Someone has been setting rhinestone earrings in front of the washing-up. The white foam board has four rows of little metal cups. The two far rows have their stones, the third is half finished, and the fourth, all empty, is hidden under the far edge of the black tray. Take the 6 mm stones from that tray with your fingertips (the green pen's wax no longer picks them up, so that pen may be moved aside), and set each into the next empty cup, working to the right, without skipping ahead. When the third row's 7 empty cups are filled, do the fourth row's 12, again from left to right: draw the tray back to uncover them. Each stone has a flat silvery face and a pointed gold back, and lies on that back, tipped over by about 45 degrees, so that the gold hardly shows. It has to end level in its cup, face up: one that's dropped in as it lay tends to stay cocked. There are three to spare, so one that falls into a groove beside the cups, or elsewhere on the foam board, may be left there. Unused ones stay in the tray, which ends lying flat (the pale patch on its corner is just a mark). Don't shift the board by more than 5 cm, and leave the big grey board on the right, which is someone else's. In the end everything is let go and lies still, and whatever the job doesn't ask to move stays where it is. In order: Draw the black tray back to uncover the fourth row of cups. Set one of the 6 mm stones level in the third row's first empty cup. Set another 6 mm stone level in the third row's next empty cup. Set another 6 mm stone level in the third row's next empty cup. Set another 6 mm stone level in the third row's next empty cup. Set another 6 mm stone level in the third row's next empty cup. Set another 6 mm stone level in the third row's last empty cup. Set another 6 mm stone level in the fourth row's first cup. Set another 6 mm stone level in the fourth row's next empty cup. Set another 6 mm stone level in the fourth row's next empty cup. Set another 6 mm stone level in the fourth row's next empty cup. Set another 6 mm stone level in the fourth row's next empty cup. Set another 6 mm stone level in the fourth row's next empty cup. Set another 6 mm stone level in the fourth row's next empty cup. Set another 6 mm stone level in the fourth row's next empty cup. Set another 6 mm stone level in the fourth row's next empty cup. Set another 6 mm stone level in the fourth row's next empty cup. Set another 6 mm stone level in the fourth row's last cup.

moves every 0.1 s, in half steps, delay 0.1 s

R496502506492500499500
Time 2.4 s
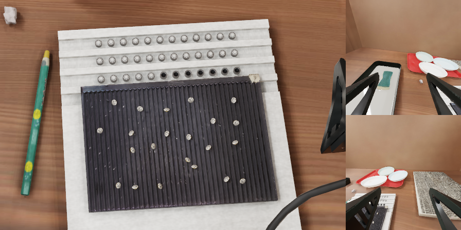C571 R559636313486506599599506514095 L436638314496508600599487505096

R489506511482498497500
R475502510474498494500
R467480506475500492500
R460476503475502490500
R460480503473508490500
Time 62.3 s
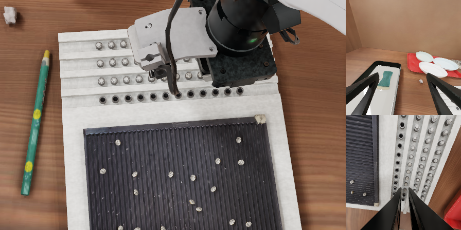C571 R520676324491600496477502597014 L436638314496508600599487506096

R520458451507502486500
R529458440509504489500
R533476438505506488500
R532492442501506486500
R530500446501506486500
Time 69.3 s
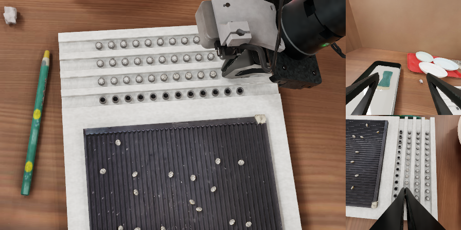C571 R525676325448585490485503599004 L436638314496508600599487506096

R496494498499500508500
R496494498499500508500
R496494498499500508500
R498496498
hold
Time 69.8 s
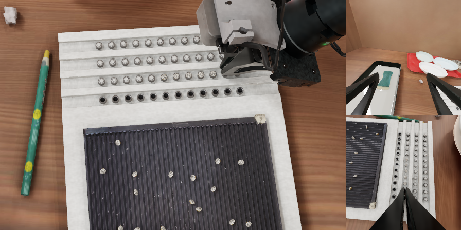C571 R525676325446583490485502599004 L436638314496508600599487506096

hold
hold
hold
hold
hold
R502502498500500498510
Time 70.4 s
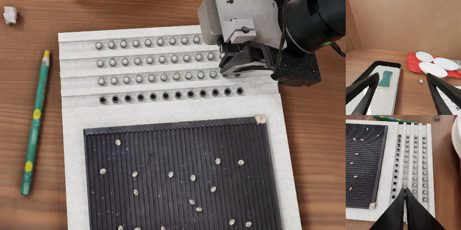C571 R524676325444583490485501599004 L436638314496508600599487506096

R500500498500500498510
R500500498500500498506
hold
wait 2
R500490500501500490500
R500480500503500482500
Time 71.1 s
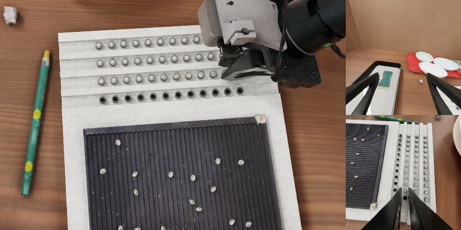C571 R525676325445583490485502599014 L436638314496508600599487506096

R499468490506500470500
R495454484511500463500
R493450465515502457500
R494458449515506455500
R497476430511508455500
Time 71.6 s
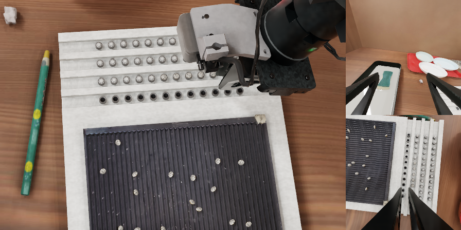C571 R523671319462592491482502598014 L436638314496508600599487506096

R503488434509510457500
R507492454509510465500
R509494465510512469500
R506496470510510473500
R504494470508508477500
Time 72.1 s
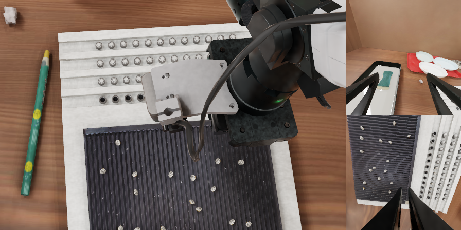C571 R521670306484599495482503598014 L436638314496508600599487506096

R504492478509508481500
R503492482509508485500
R503490486509508489500
R503494488507506488500
R501498490507504486500
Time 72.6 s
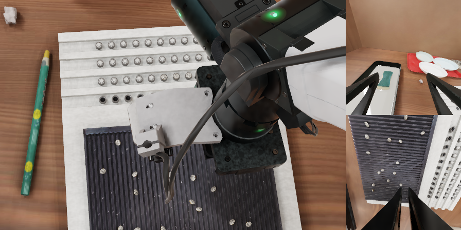C571 R521671301495600497484502599014 L436638314496508600599487506096

R501500490507504484500
R503502490507504484500
R504500494507504488500
R506500498505504492500
R504498500504504494500
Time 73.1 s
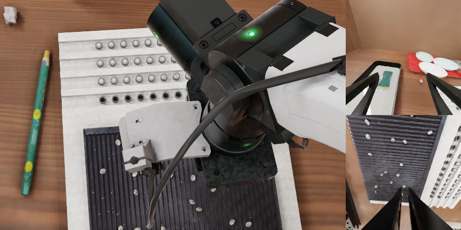C571 R521672299501600499484501599014 L436638314496508600599487506096

R504498500502502496500
hold
hold
hold
hold
